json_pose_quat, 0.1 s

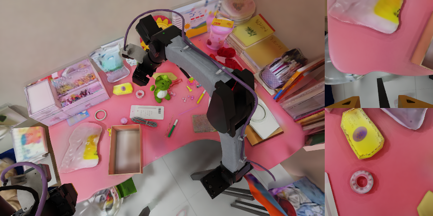R 502 -128 153, 38 32 -87, 64 -77 0, 83. L 223 248 223, 41 -7 -91, -6 -100 5, 24. Camera 115 10 702, 34 -21 -92, -52 -85 0
{"right": {"position": [0.502, -0.128, 0.153], "rotation": [0.089, -0.909, -0.328, -0.241], "gripper": 0.083}, "left": {"position": [0.223, 0.248, 0.223], "rotation": [0.030, 0.977, -0.023, 0.209], "gripper": 0.024}}

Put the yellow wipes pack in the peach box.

{"right": {"position": [0.513, -0.114, 0.131], "rotation": [0.106, -0.886, -0.381, -0.242], "gripper": 0.084}, "left": {"position": [0.222, 0.275, 0.233], "rotation": [-0.007, 0.976, 0.026, 0.216]}}
